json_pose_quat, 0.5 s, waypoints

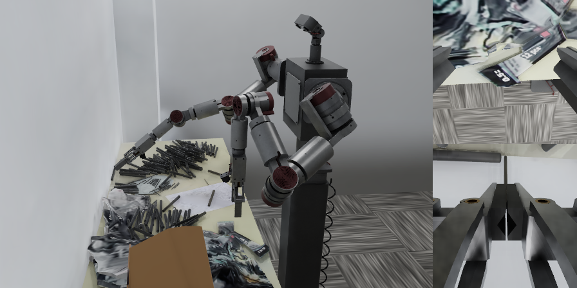R 762 -189 66, 78 20 -59, -18 98 9, 1. L 319 451 166, 1 -4 -100, -4 -100 3, 82. Camera 516 1714 856, -10 -93 -34, -99 11 0
{"right": {"position": [0.762, -0.189, 0.066], "rotation": [0.445, -0.063, 0.890, 0.079], "gripper": 0.001}, "left": {"position": [0.319, 0.451, 0.166], "rotation": [0.018, 1.000, -0.020, 0.007], "gripper": 0.082}}

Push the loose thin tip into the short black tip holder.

{"right": {"position": [0.763, -0.208, 0.066], "rotation": [0.444, -0.063, 0.890, 0.079], "gripper": 0.000}, "left": {"rotation": [0.017, 1.000, -0.020, 0.007]}}
